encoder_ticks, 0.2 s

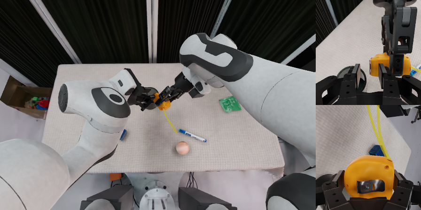R joints 8 16 5 -118 42 109 90, 464 5 190, -40 58 -71, -39 59 71, 65. L joints -30 -12 13 -150 -79 156 64, 477 67 238, 39 -58 -71, -83 -56 1, 28. Camera 199 35 847, 36 -1 -93, 4 -100 3
2135,2235,2105,705,2531,3286,3076,65,1705,1909,2193,345,1152,3819,2771,28

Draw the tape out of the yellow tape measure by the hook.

2135,2233,2105,703,2531,3287,3075,24,1698,1929,2191,354,1119,3822,2796,28
